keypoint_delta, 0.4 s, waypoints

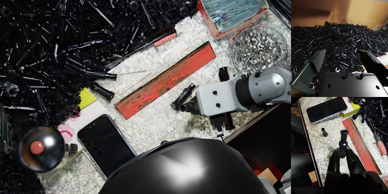R 94 667 104, -68 73 -10, -21 -7 97, 13. L -260 530 67, -19 31 93, 98 -4 21, 82. Camera 725, 0 98 18, 100 0 0

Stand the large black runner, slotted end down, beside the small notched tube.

R518547442433413549449416524 L500500500
